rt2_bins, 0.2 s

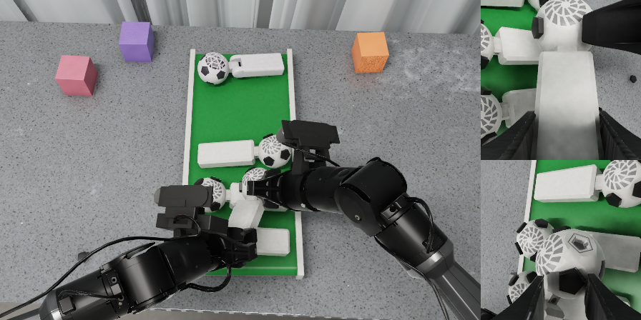R 266 -33 176, 32 47 -82, 16 -88 -44, 30. L 191 17 169, 46 -52 -72, -17 -85 50, 44. Camera -1 0 850, 42 2 -91, 3 -100 -1

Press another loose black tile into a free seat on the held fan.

0 128 128 128 128 128 128 183 128 128 128 128 128 128 255
